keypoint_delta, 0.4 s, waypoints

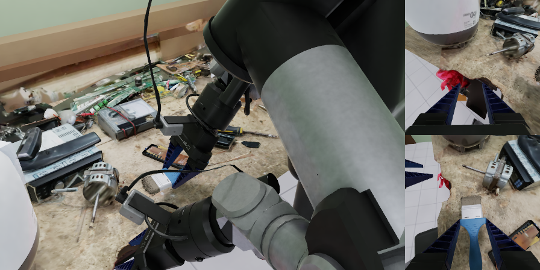R -76 571 627, -58 75 -31, -48 -1 88, 58. L -143 577 422, -78 59 22, 28 1 96, 55. Camera 637, 0 59 81, 100 0 0

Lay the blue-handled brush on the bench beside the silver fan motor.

R479514471486499528522500454 L500500500501500505499500496
